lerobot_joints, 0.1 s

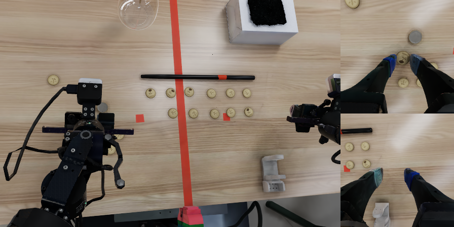R joints -6 40 -10 92 41 -13 -48, 287 -262 93, 49 -3 -87, -6 -100 0, 33. L joints -11 -40 42 77 -51 18 36, 284 210 30, 41 -3 -91, -5 -100 1, 24. Camera 151 201 701, 20 -24 -95, -6 -97 23
{"right_j1.pos": -6.0, "right_j2.pos": 40.3, "right_j3.pos": -9.9, "right_j4.pos": 91.8, "right_j5.pos": 40.9, "right_j6.pos": -13.2, "right_j7.pos": -47.6, "right_grip.pos": 36, "left_j1.pos": -11.4, "left_j2.pos": -39.5, "left_j3.pos": 42.2, "left_j4.pos": 77.4, "left_j5.pos": -51.0, "left_j6.pos": 17.9, "left_j7.pos": 36.4, "left_grip.pos": 26}

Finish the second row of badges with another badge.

{"right_j1.pos": -6.0, "right_j2.pos": 40.3, "right_j3.pos": -9.9, "right_j4.pos": 91.8, "right_j5.pos": 40.9, "right_j6.pos": -13.2, "right_j7.pos": -47.6, "right_grip.pos": 37, "left_j1.pos": -11.0, "left_j2.pos": -39.8, "left_j3.pos": 42.1, "left_j4.pos": 77.5, "left_j5.pos": -51.1, "left_j6.pos": 18.3, "left_j7.pos": 36.4, "left_grip.pos": 13}
